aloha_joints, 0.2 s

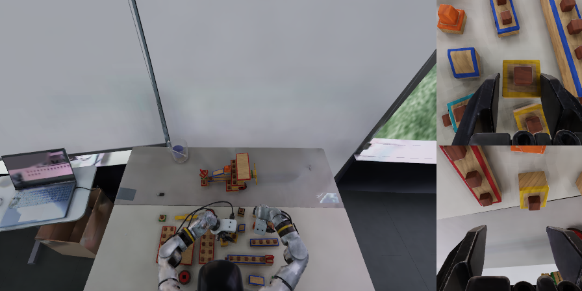R joints -74 -57 60 26 -48 -47 58, 388 -207 87, 47 -15 -87, 30 95 0, 50. L joints -70 25 -57 21 -23 26 -64, 282 -63 68, -18 -66 -73, -97 25 1, 31. Camera -67 -1 1086, 65 -1 -76, -3 -100 -2
[-1.216, 0.444, -1.001, 0.359, -0.398, 0.452, -1.115, 0.38, -1.285, -0.992, 1.045, 0.455, -0.836, -0.816, 1.006, 0.62]

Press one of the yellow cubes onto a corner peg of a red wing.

[-1.215, 0.629, -0.920, 0.313, -0.446, 0.427, -1.198, 0.00, -1.285, -0.992, 1.045, 0.455, -0.836, -0.816, 1.006, 0.61]
